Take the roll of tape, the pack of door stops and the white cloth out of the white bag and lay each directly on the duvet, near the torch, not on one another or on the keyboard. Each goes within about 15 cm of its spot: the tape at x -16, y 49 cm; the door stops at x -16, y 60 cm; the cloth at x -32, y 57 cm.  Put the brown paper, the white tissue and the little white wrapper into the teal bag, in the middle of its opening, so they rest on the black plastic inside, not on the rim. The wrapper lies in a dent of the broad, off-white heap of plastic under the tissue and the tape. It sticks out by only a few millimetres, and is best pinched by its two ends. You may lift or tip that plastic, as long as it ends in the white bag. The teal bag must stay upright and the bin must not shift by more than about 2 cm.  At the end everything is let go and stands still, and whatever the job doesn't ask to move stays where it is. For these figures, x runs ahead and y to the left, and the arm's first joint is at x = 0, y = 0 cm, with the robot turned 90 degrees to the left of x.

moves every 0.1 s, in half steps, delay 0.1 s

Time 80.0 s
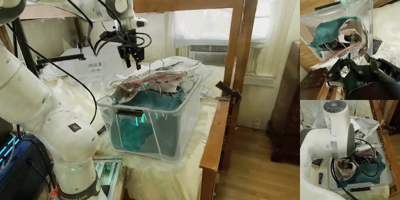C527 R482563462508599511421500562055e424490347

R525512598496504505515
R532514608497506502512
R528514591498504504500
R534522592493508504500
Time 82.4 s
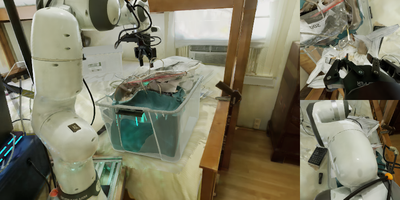C527 R496575498506600496429507570070e458497386

R500506507
R501502504
hold
hold
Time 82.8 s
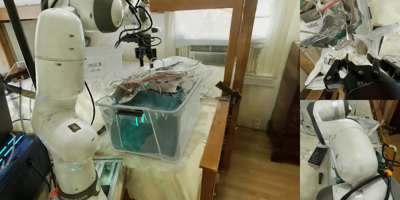C527 R496576499505600495430507571070e459498388

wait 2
R499500496
R501500494
R501500494
R501500494
R501500494
R499530498
R497560499
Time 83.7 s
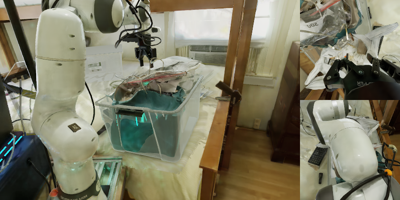C527 R496575500505600495430507571070e459498388

R497582502502498499500
R497572507
R489556519
R482538531
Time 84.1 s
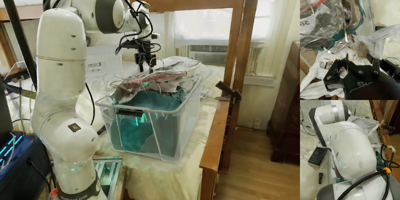C527 R495584499505600493429508570070e460498389

R475528538
R476522537
R483524533
R492526529
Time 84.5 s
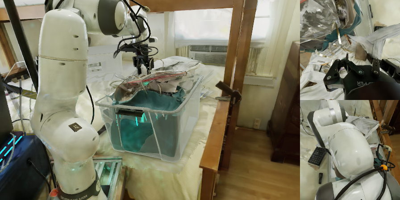C527 R491588501505600493429509570070e460499391

R497528525
R501528523
R500528522
R497528521
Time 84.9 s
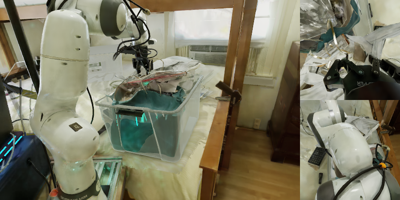C527 R491591502505600493429508570070e461500392

R496526519
R496520517
R498516516
R499512513
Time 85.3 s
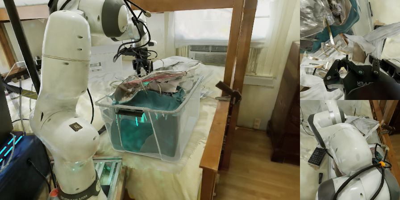C527 R490593503505600493429508570070e461501393

R499510513
R499510513
R499510513
R499510510
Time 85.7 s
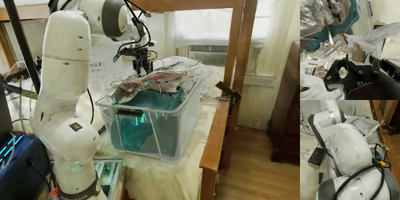C527 R490593504505600494429508570070e462501393

R499508506
R499504503
hold
hold
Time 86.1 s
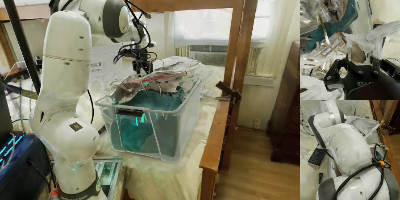C527 R490594505505600495429507570070e462501393

hold
R502498499500500500460
R502498499500500500460
R502498499500500500460
